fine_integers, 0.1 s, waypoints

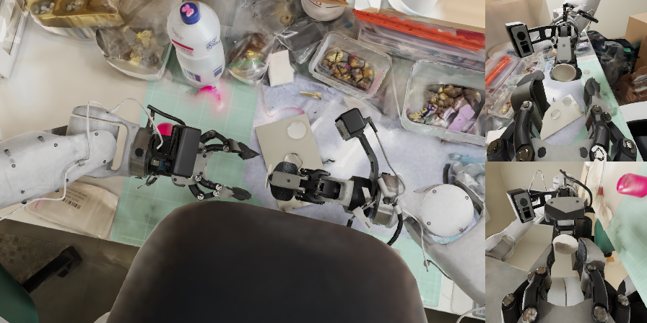R 312 -13 206, 1 100 0, 17 0 -99, 31. L 310 27 206, 0 -100 0, -98 0 -18, 50. Camera 150 4 1100, 19 4 -98, 20 -98 0
31178,-1295,20632,-15668,-1259,-1395,3150,31026,2669,20611,11173,-13404,13427,5003

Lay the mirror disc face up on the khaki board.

31089,-1314,20666,-15608,-1257,-1378,1840,31428,709,20611,11105,-13365,13462,5044
